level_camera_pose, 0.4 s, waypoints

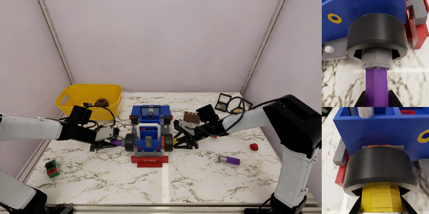R 73 588 442, -87 49 -7, -2 10 99, 39. L -206 588 439, 70 67 23, 4 29 -96, 28. Camera 647, 1 65 76, 100 -1 0
R518647361413549493498510599039 L448647360570567523504529404028

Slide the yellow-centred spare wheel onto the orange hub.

R517647361413549494499509600052 L448647360570567523504529404000
